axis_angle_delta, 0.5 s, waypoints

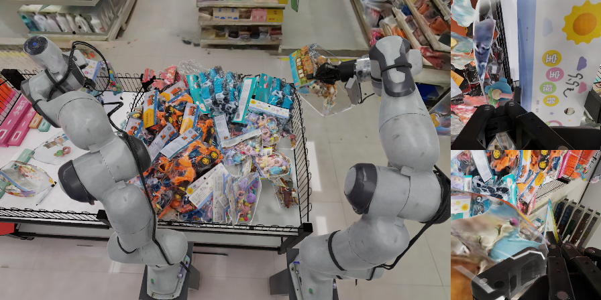R 638 -246 646, 29 81 -50, -18 56 81, 0. L 614 707 568, 39 18 -91, 5 98 21, 71. Camera -129 46 1343, 51 3 -86, 5 -100 -1

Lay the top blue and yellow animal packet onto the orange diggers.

right position: 1.2 -0.5 0.3; rotation: -0.65 0.56 0.51 2.2; gripper: 0.0
left position: 1.9 9.6 -0.2; rotation: 0.62 -0.54 0.57 1.5; gripper: 3.2
